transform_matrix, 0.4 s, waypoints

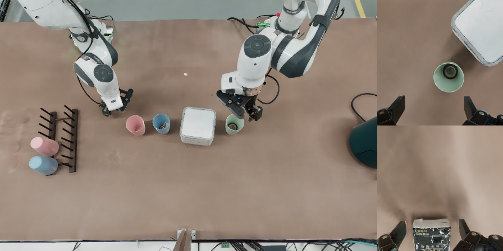R 384 -372 17, -7 -25 -97, 95 -30 0, 78. L 517 234 232, 11 9 -99, -75 -65 -14, 84. Camera 873 34 1054, -35 -1 -94, 0 100 -2
right matrix: 0.289 0.955 -0.073 0.384 0.922 -0.298 -0.246 -0.372 -0.256 0.004 -0.967 0.017; gripper: 0.078
left matrix: 0.653 -0.749 0.110 0.517 -0.757 -0.646 0.094 0.234 0.000 -0.145 -0.989 0.232; gripper: 0.084

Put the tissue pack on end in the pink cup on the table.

right matrix: 0.288 0.955 -0.075 0.381 0.922 -0.297 -0.247 -0.373 -0.258 0.002 -0.966 0.017
left matrix: 0.654 -0.749 0.112 0.517 -0.757 -0.647 0.094 0.234 0.002 -0.146 -0.989 0.232; gripper: 0.085
